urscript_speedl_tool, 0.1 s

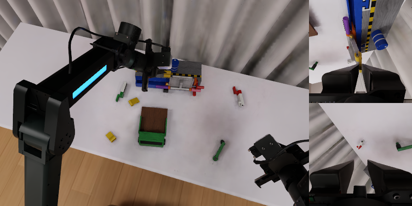R 333 562 102, 17 71 69, -69 58 -42, 24. L 33 607 376, 72 68 12, 9 -27 96, 4. Camera 763, 0 92 39, 100 0 0

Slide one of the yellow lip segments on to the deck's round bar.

speedl(in_tool([0.000, 0.000, 0.000, 0.00, 0.00, 0.00]), a=5) # right
rq_move(180) # right
speedl(in_tool([0.000, 0.000, 0.000, 0.00, 0.00, 0.00]), a=5) # left
rq_move(255) # left
